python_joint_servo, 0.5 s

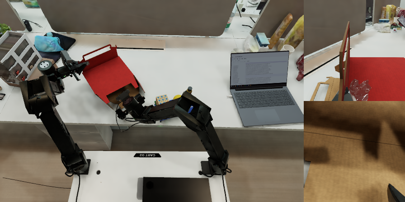R joints 59 125 70 17 24 4, 335 126 17, 71 41 -58, 60 -78 18, 90. L joints 24 118 65 56 79 1, 480 332 177, 57 -82 -1, -82 -57 -4, 3. Camera -177 4 869, 53 -1 -85, 0 -100 2
right.servo_j([1.031, 2.177, 1.215, 0.304, 0.420, 0.065])
right.gripper.move(0.090)
left.servo_j([0.419, 2.061, 1.138, 0.973, 1.376, 0.025])
left.gripper.move(0.003)

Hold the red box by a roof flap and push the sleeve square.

right.servo_j([1.093, 1.986, 1.155, 0.145, 0.415, 0.119])
left.servo_j([0.417, 2.063, 1.139, 0.975, 1.362, 0.019])
left.gripper.move(0.000)
